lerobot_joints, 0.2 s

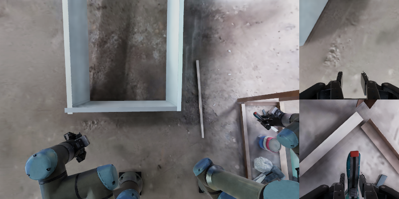R joints 35 -78 117 -129 -90 76, 393 -575 68, 0 0 -100, 76 -65 0, 29. L joints 105 -110 122 -102 -90 -104, 291 470 220, -1 0 -100, -86 -50 0, 37. Camera 444 188 993, 8 -6 -100, 0 -100 6
{"right_j1.pos": 35.3, "right_j2.pos": -77.6, "right_j3.pos": 116.8, "right_j4.pos": -129.2, "right_j5.pos": -90.3, "right_j6.pos": 76.3, "right_grip.pos": 33, "left_j1.pos": 105.5, "left_j2.pos": -109.9, "left_j3.pos": 121.6, "left_j4.pos": -102.2, "left_j5.pos": -89.8, "left_j6.pos": -104.1, "left_grip.pos": 42}

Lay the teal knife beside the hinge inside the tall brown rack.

{"right_j1.pos": 35.4, "right_j2.pos": -74.8, "right_j3.pos": 118.4, "right_j4.pos": -133.8, "right_j5.pos": -90.8, "right_j6.pos": 75.9, "right_grip.pos": 0, "left_j1.pos": 105.5, "left_j2.pos": -109.9, "left_j3.pos": 121.6, "left_j4.pos": -102.2, "left_j5.pos": -89.8, "left_j6.pos": -104.1, "left_grip.pos": 41}
